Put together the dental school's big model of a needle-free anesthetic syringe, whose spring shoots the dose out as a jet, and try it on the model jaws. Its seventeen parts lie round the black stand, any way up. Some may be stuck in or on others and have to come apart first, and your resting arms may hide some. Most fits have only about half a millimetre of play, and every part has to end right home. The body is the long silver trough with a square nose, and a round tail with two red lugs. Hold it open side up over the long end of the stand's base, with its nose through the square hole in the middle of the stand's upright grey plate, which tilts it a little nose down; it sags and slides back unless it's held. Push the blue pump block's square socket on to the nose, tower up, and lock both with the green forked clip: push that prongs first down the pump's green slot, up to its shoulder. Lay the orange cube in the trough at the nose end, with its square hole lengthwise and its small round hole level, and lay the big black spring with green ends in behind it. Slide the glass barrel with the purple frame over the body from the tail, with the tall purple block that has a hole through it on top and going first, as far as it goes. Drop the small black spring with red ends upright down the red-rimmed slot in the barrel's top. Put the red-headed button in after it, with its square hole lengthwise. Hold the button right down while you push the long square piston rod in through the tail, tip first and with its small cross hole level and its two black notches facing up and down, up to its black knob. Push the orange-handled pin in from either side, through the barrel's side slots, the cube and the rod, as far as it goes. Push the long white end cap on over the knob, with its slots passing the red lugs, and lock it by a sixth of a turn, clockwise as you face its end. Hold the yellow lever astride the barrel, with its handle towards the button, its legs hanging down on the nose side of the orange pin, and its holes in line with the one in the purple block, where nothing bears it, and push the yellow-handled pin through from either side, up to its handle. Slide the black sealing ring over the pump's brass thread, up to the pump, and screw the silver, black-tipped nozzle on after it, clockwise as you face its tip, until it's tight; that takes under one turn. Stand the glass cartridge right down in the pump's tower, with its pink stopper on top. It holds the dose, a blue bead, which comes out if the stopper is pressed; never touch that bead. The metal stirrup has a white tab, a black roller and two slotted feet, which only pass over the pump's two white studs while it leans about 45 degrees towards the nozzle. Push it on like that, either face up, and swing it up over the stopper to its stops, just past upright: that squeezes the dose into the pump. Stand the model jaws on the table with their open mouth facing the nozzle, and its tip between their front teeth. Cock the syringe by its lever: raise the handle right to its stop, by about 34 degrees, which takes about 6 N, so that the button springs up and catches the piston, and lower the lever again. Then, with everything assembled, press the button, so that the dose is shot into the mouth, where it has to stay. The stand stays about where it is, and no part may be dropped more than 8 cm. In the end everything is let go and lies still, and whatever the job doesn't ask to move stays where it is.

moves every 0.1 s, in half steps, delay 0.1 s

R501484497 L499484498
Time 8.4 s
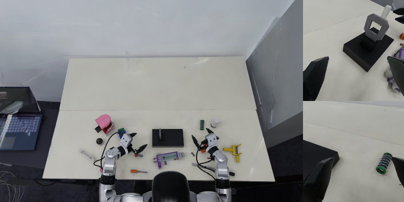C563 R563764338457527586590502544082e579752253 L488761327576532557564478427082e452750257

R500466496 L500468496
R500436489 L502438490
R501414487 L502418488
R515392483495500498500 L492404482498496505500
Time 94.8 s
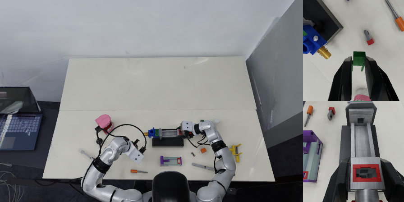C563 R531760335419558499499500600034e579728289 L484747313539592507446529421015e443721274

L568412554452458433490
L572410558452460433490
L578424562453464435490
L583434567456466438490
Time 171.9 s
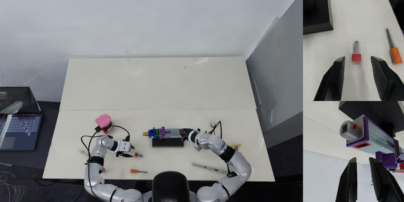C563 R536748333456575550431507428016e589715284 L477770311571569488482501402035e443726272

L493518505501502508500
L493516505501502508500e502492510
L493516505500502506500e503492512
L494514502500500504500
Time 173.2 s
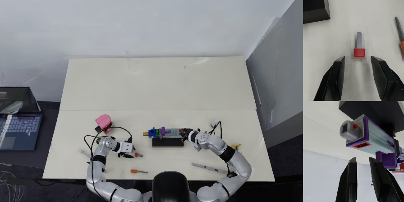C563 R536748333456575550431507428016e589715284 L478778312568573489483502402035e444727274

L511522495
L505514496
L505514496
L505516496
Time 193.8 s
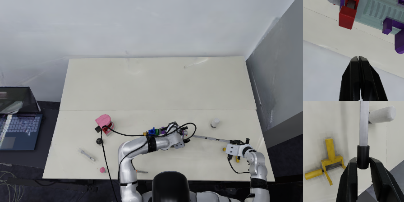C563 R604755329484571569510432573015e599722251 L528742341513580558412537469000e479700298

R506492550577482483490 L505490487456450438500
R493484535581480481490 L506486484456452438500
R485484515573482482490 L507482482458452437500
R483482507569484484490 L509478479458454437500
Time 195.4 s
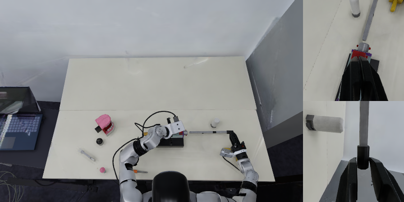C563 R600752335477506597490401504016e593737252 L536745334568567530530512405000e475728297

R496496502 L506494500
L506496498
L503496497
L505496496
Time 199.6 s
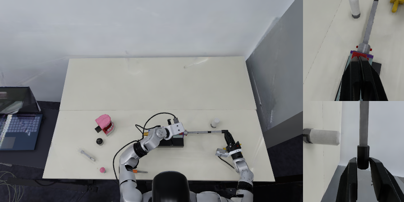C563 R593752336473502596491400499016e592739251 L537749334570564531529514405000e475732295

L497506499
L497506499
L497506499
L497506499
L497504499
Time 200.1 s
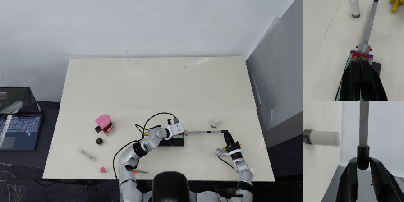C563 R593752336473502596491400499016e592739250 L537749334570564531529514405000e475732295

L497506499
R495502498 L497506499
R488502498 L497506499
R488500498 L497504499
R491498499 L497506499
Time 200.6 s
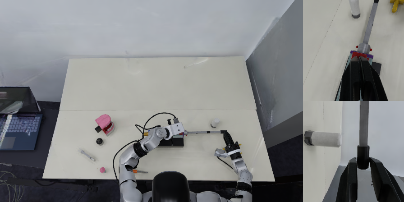C563 R591752335473502596491400499016e591740250 L537749334570564531529514405000e475732295

R493498499 L497506499
R491498499 L499506498
R491498499 L497506499
R494498500 L497506499
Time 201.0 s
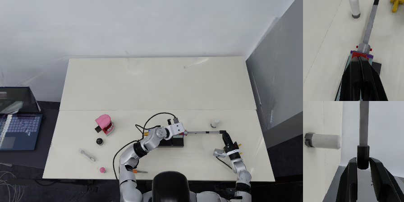C563 R590752335473502596491400500016e591740249 L537749334570564531529514405000e475732295

R494500500 L497504499
R494500500 L497506499
R491500499 L497506499
R487500499 L497504499
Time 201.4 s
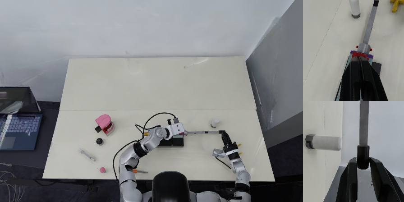C563 R590752335474502596491400500016e591741248 L537749334570564531529514405000e475732295

R483500501 L497506499
R485498500 L497506499
R485498500 L497506499
R483500501 L497506499
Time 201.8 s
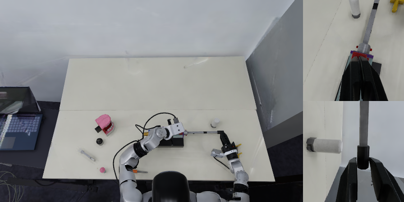C563 R588753335474503597491400500016e590742248 L537749334570564531529514405000e475732295

R483500501 L497506499
R480500500 L497506499
R480500500 L497506499
R478500500 L497506499
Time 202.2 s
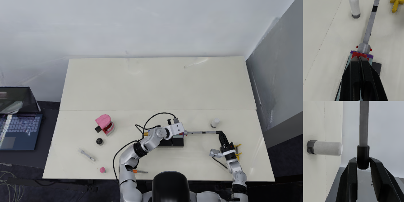C563 R586753335475502597491400500016e589742247 L537749334570564531529514405000e475732295

R476502499 L497506499
R476502499 L497506499
R476502499 L497506499
R471502499 L497506499
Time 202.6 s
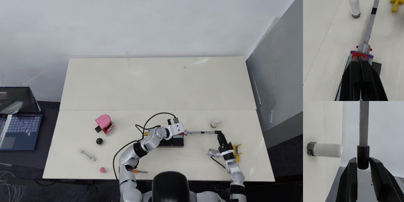C563 R584753335476502597492400500016e588743246 L537749334570564531529514405000e475732295

R471502499 L497504499
R470502500 L497506499
R470502500 L497506499
R470502500 L497506499
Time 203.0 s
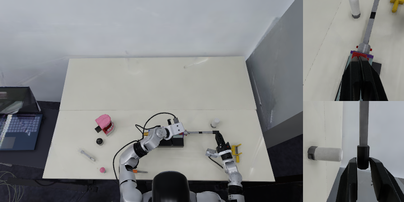C563 R581753335476502597492400500016e587744246 L537749334570564531529514405000e475732295

R473502498 L497506499
R475502498 L497506499
R473502498 L497504499
R471502499 L497506499
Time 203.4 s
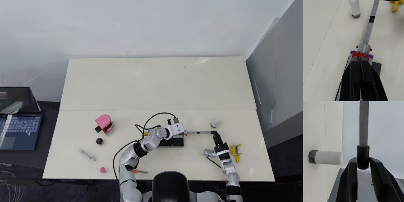C563 R580753335476502597492400500016e586745245 L537749334570564531529514405000e475732295

R467502499499494498490 L497506499
R467502499 L497506499
R471502499 L497506499
R471504497 L497506499
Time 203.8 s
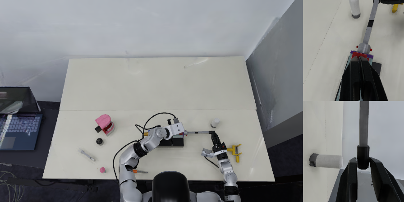C563 R576754335476502597492400500016e585746245 L537749334570564531529514405000e475732295

R471502497 L497506499
R471502499 L497506499
R471502499500494500490 L497506499
R471504497500492500490 L497506499
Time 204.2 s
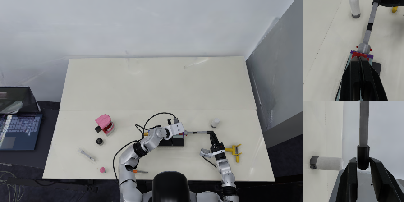C563 R575754335477502597492400500016e584747245 L537749334570564531529514405000e475732295

R471502497500492500490 L497506499
R471502497500492500490 L497506499
R471502499500492500490 L497506499
R473502498500492500490 L497506499
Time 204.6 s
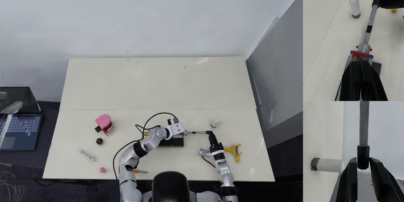C563 R574754335477502597492400501016e583748245 L537749334570564531529514405000e475732295

R471502497501492497490 L497506499
R471500497501492497490 L497506499
R466502497501492497490 L497506499
R462504498500492500490 L497504499
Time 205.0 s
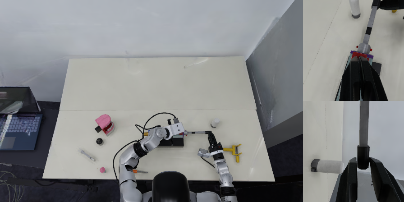C563 R573754335477502597492400500016e583748244 L537749334570564531529514405000e475732295

R464502498500492500490 L497506499
R464502498499492498490 L497506499
R462502497499492498490 L497506499
R462502497502492499490 L497506499
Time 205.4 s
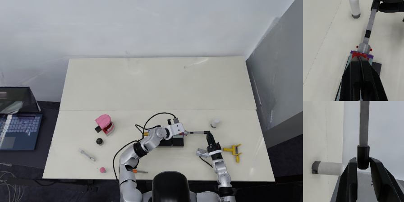C563 R571754335478503598492400501016e582749244 L537749334570564531529515405000e475732295

R460502497502492499490 L497506499
R460502497502490499490 L497506499
R460502497500490500490 L497506499
R457502496499490498490 L497506499
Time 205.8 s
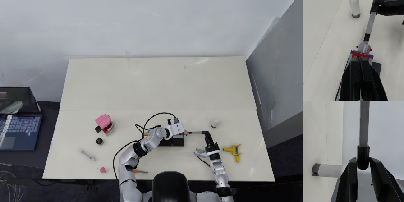C563 R568755335478502597492400500016e580750244 L537749334570564531529515405000e475732295

R460502497499490498490 L497506499
R462502497501492497490 L497506499
R462502497502492499490 L497506499
R462502497502492499490 L497506499
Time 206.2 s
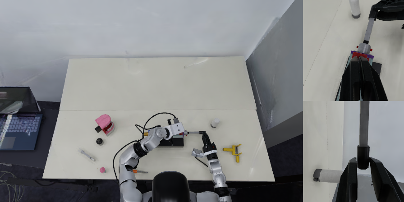C563 R565755335478502597492400500016e579751244 L537749334570564531529515405000e475732295

R462502497499492498490 L497506499
R462502497499492498490 L497506499
R460502497501492497490 L497506499
R460502497502490499490 L497506499
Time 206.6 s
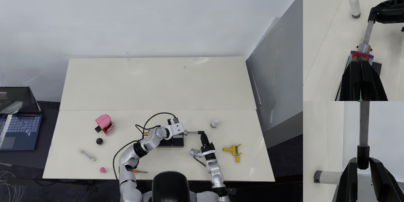C563 R564755335479502598492400500016e578752244 L537749334570564531529515405000e475732295

R457502496500490500490 L497506499
R462502497499492498490 L497506499
R464502496499492498490 L497506499
R464502496501492497490 L497506499
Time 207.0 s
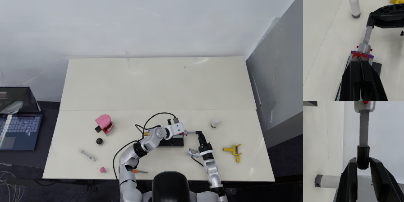C563 R560755335478503597492400501016e576753244 L537749334570564531529515405000e475732295

R462502497502492499490 L497506499
R462502497502492499490 L497506499
R462502497499492498490 L497506499
R462502497499492498490 L497506499
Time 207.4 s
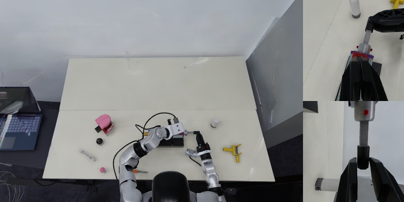C563 R558755335477502597492400500016e575754244 L537749334570564531529515405000e475732295

R464502496499492498490 L497506499
R465502495501494497490 L497506499
R465500495502494499490 L499506498
R464502496502492499490 L497506499
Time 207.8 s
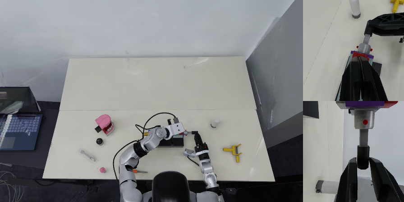C563 R556756335478502598492400500016e573754245 L537749334570564531529515405000e475732295

R464502496499492498490 L497506499
R464502496499492498490 L497506497
R465502495499492498490 L497506497
R470500495501492497490 L497506497
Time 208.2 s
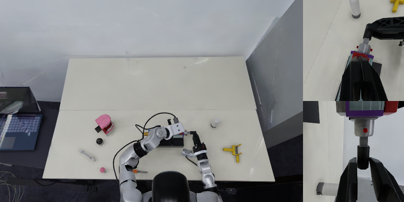C563 R554756335478502597492400501016e572755245 L537749334570564531529515405000e475732295

R472500496501492497490 L499504498
R474502496500492500490 L499504498
R474502496500492500490 L499504498
R476502495500492500490 L499504498
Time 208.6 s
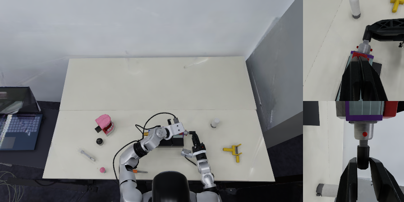C563 R553756335478502597492400500016e572755245 L537749334570564531529515405000e475732295

R477500497500492500490 L499504498
R479500496502492499490 L499504498
R481500495501492497490 L497504499
R481500497501494497490 L499504498
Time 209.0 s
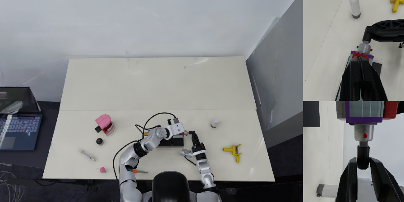C563 R553756335477502597492400500016e572755245 L537749334570564531529515405000e475732295

R483500496500494500490 L499504498
R483502496 L497506499
R486500497 L499504498
R486500497 L499504498
R483502496 L497506499
R481502497 L497504499
R480502498 L499504498
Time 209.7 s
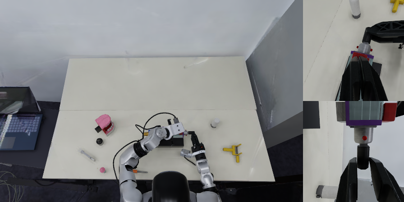C563 R552756335477502597492400500016e571755245 L537749334570564531529515405000e475732295

R480502498 L497506497
R481502497 L497504499
R481502497 L499504498
R481502497 L497506499
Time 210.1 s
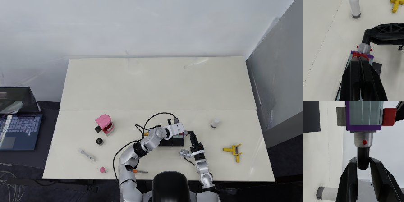C563 R551756335477502597492400500016e571756245 L537749334570564531529515405000e475732295

R483500496 L499504498
R500500500500500500490 L498504496
L497506497
L499504498
R496500500 L499504498
R496502500500498500514 L499496498
R496502500500498500508 L499488498
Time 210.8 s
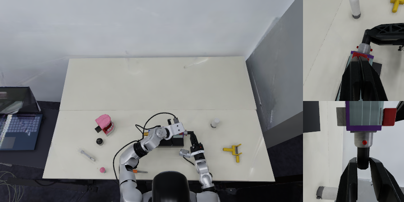C563 R551756335477502597492400500017e571756245 L537749334570564531529515405000e475732295

R496500500500498500505 L499484498500500500500
R507496501 L500480500
R507496501 L502474499
R505496502 L504470500
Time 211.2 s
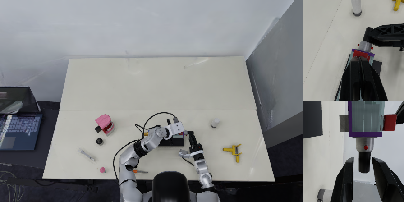C563 R549756335475503597492400500023e571756245 L536749334568566532530514406000e475731296

R503498501 L504470500505504496500
L504474500505504496500
L504480500505502496500
L504480500505502496500
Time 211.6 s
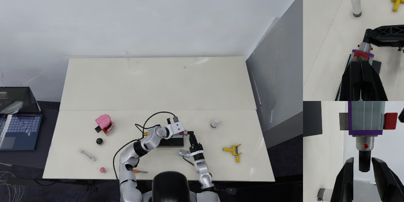C563 R550756335475502597492400500023e571756245 L536747334569566531530514406000e475730296

L504482500
L504484500
L504484500
L504486500
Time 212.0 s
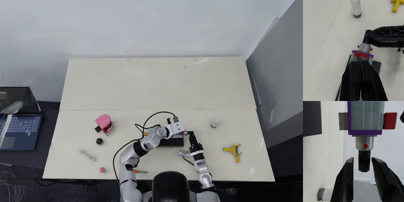C563 R550756335476502597492400500023e571756245 L537746334569565532530514406000e475730296

L503490501
L503494501
hold
hold
